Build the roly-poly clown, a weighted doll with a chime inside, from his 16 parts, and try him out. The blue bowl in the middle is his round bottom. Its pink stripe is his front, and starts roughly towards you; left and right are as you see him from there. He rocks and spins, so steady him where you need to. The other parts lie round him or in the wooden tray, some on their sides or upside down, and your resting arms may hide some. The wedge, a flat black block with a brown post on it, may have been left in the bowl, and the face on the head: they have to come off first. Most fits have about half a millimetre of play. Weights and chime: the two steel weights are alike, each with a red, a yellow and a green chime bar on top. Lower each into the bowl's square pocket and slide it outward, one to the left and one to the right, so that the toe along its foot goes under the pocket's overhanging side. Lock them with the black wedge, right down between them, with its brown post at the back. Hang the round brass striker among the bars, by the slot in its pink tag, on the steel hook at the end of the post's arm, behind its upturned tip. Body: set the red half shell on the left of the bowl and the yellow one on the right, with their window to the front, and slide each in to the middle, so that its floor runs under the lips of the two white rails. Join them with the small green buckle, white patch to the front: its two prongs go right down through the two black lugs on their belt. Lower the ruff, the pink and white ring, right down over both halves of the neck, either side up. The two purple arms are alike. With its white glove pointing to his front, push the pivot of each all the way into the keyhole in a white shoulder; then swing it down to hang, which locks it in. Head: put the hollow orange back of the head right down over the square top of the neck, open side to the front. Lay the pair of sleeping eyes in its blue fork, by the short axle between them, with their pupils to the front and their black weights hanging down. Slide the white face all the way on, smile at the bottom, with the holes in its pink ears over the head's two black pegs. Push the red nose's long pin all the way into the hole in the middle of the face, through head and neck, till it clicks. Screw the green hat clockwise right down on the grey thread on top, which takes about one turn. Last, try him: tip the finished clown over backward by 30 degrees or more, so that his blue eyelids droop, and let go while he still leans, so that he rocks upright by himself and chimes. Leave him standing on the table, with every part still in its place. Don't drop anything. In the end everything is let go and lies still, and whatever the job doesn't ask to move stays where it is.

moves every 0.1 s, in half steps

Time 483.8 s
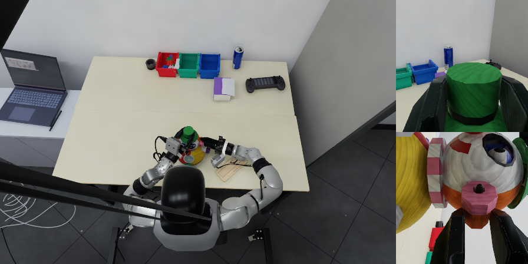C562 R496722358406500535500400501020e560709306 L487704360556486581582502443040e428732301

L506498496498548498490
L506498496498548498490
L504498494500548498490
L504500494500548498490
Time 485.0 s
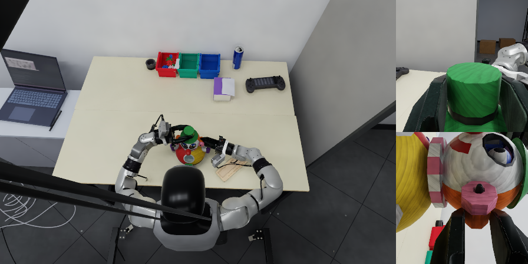C562 R496722358406500535500400501020e560709306 L488704358598486512512501401040e425721312

L502502492498548500490
L502502492500544502490
L502502492500540502490
L502502494500526500490
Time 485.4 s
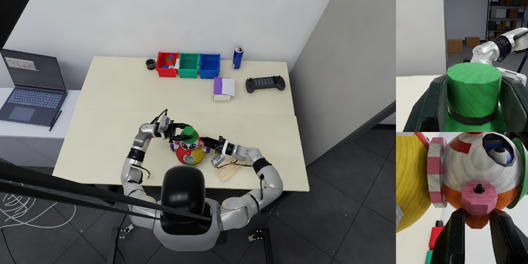C562 R496722358406500535500400501020e560709306 L488704358598486487487501401040e430716319

L502502494500512500490
L502500496
L504498496
L504498496
L504498496
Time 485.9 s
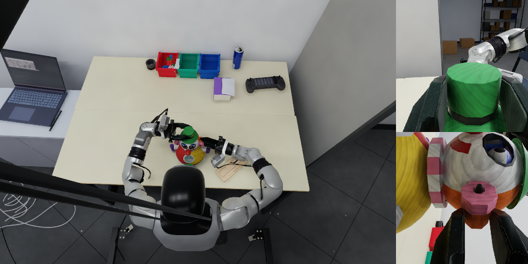C562 R496722358406500535500400501020e560709306 L488704358598486485485501401040e431716320

L504500496
L504498496
L504498496
L504500496
L502498498
L502498498
L502500498
L502500498500502500518
L502500500500500500518
L500498502500500500515
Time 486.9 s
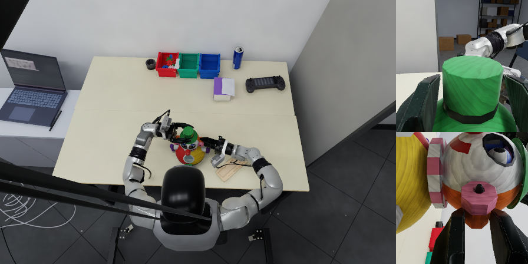C562 R496722358406500535500400501020e560709306 L489706357598488483483499401056e431716319

L494488506502496496500
L494488506502484496500
L494484504504472496500
L496480502504462494500
